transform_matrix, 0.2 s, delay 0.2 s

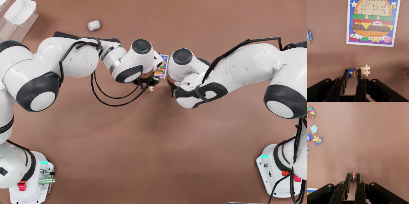R 341 -95 28, 6 0 -100, -99 10 -6, 17. L 360 37 25, -1 -1 -100, -13 -99 1, 19. Camera -187 17 1302, 34 -1 -94, -3 -100 0
right matrix: -0.098 -0.993 0.060 0.341 -0.995 0.098 -0.005 -0.095 -0.001 -0.060 -0.998 0.028; gripper: 0.017
left matrix: 0.992 -0.129 -0.006 0.360 -0.129 -0.992 -0.006 0.037 -0.005 0.006 -1.000 0.025; gripper: 0.019

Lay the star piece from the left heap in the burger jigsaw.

right matrix: -0.099 -0.993 0.060 0.341 -0.995 0.098 -0.005 -0.095 -0.001 -0.060 -0.998 0.028
left matrix: 0.992 -0.123 0.002 0.362 -0.123 -0.992 0.004 0.035 0.002 -0.004 -1.000 0.022
